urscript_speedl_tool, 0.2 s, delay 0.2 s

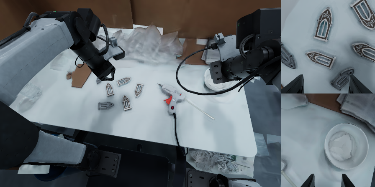R 241 388 266, 10 86 50, 97 -19 13, 31. L -172 416 305, 10 99 13, 64 4 -77, 53. Camera 556, -8 89 45, 100 9 0

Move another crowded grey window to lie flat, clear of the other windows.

speedl(in_tool([0.000, 0.000, 0.000, 0.00, 0.00, 0.00]), a=5) # right
rq_move(172) # right
speedl(in_tool([-0.013, 0.006, -0.056, 0.02, 0.09, -0.14]), a=5) # left
rq_move(115) # left
